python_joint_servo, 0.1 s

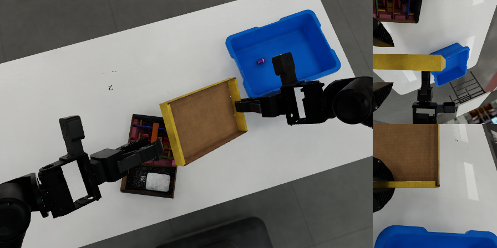R joints -33 -63 57 -101 -100 35 -6, 432 -193 115, 37 56 -75, 23 -83 -51, 9. L joints -10 51 -14 -119 112 59 15, 362 73 266, 23 -83 -50, -37 -55 75, 54. Camera 209 37 1024, 23 -7 -97, -29 -96 0
right.servo_j([-0.580, -1.106, 0.993, -1.767, -1.743, 0.604, -0.107])
right.gripper.move(0.009)
left.servo_j([-0.170, 0.894, -0.238, -2.070, 1.957, 1.033, 0.259])
left.gripper.move(0.054)

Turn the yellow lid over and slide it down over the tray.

right.servo_j([-0.579, -1.108, 0.992, -1.771, -1.743, 0.603, -0.108])
right.gripper.move(0.000)
left.servo_j([-0.186, 0.865, -0.261, -2.056, 1.934, 1.032, 0.266])
